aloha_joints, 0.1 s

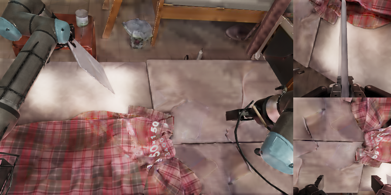R joints 46 -126 111 -95 -71 -42, 376 -422 417, 47 1 -88, -3 100 0, 87. L joints 74 -43 37 -102 -114 -39, 846 156 295, 17 -46 -87, -30 82 -49, 14. Camera -7 1 993, 62 -17 -77, -10 -99 13
[1.300, -0.748, 0.642, -1.779, -1.987, -0.687, 0.16, 0.798, -2.206, 1.937, -1.665, -1.231, -0.735, 1.00]

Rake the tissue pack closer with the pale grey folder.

[1.301, -0.755, 0.648, -1.791, -1.992, -0.687, 0.00, 0.798, -2.206, 1.937, -1.665, -1.231, -0.735, 1.00]
